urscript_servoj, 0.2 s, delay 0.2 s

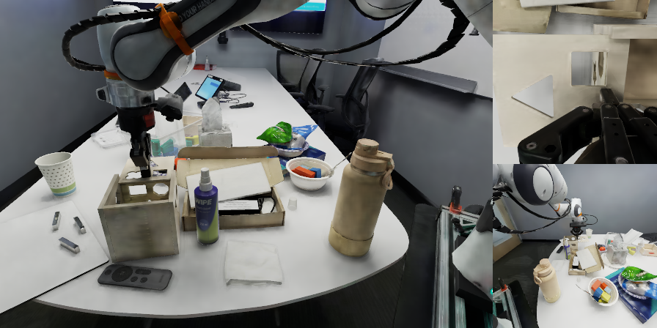R joints 9 48 15 -75 -13 122 -22, 704 242 141, 0 -1 -100, -73 69 0, 0. Camera 189 562 449, 51 -74 -45, -82 -58 2
servoj([0.1524, 0.8381, 0.2546, -1.3020, -0.2343, 2.1234, -0.3823])
rq_move(255)

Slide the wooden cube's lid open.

servoj([0.1270, 0.7555, 0.2664, -1.3249, -0.2034, 2.0448, -0.3803])
